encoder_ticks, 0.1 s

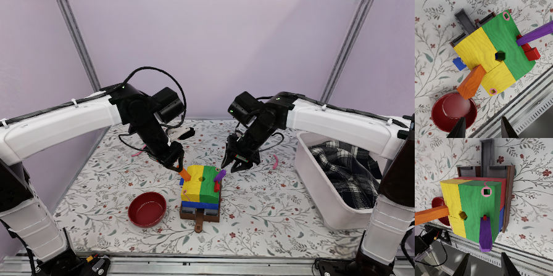R joints 49 105 98 -62 -19 57, 234 -46 192, 0 47 -88, -9 -88 -46, 33. L joints -48 96 96 -74 8 -12, 218 115 212, 8 -29 -95, -63 -76 18, 38. Camera -172 9 649, 77 2 -64, 2 -100 -1
2601,3241,3159,1339,1832,2700,33,1502,3144,3135,1208,2143,1913,38

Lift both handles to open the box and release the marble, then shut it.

2607,3243,3162,1336,1849,2701,34,1510,3081,3026,1342,2148,1742,38
